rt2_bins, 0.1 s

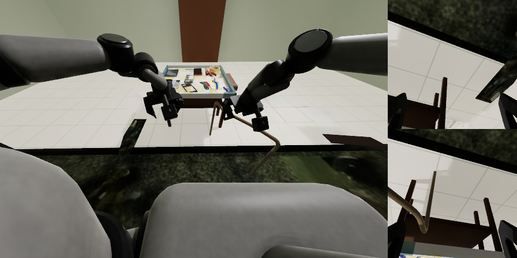R 414 -110 87, 32 11 -94, -31 95 1, 89. L 428 174 91, 16 6 -99, -40 92 -1, 89. Base. Camera 66 58 373, 69 0 -72, 0 -100 0

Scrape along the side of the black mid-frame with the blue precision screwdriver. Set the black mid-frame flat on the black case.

0 128 128 128 128 128 128 2 128 128 128 128 128 128 0 132 127 128
